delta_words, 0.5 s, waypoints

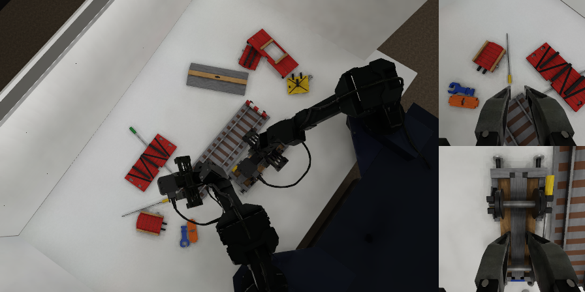R 126 1258 229, -12 98 -13, -73 0 69, 24. L -143 1204 125, -59 79 -16, -28 -1 96, 23. Camera 1280, 0 98 21, 100 0 0

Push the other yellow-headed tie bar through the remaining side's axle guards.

R right 0 close 24 L left 3 down 35 near 15 tipnear 1 ccw 4 tipleft 1 open 1
